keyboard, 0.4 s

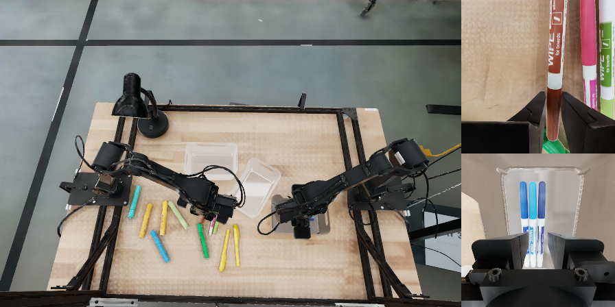R 237 990 229, 0 100 0, -4 0 -100, 24. L -84 997 240, 0 100 0, 93 0 -37, 10. Camera 1023, 0 90 43, 100 -1 0

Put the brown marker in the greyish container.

R> a19 r49 w4 k2 e13 j9 z10 L> d30 r66 s21 k3 q9 l27 x10
